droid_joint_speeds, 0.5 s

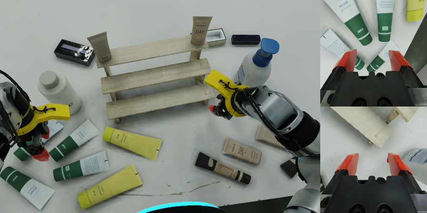R joints -56 -57 30 -11 50 82 16, 335 -159 77, 46 18 -87, 68 -71 21, 49. L joints -113 71 -123 21 -34 17 -86, 263 261 91, -25 -4 -97, -95 -19 25, 56. Camera 83 20 639, 41 -5 -91, -12 -99 0

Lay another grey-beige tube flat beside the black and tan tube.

[0.38, 0.60, -0.49, -0.08, 0.02, -0.54, -1.07, 0.43, 0.00, 0.00, 0.00, 0.00, 0.00, 0.00, 0.00, 0.36]
